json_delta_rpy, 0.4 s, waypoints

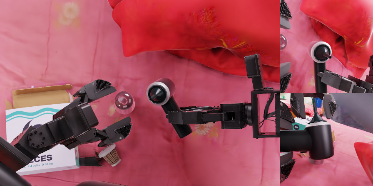R 277 -95 114, 13 91 -38, 21 -40 -89, 41. L 308 23 143, 36 -70 -61, -92 -37 -11, 63. Camera 169 -7 994, 19 -2 -98, -9 -100 0

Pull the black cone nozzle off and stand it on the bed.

{"right": {"position": {"x": 0.0, "y": -0.1, "z": -0.1}, "rotation": {"roll": -0.1, "pitch": 0.0, "yaw": 0.0}, "grip": 0.00}, "left": {"position": {"x": -14.9, "y": -34.7, "z": 56.5}, "rotation": {"roll": -9.4, "pitch": -11.0, "yaw": -3.2}}}
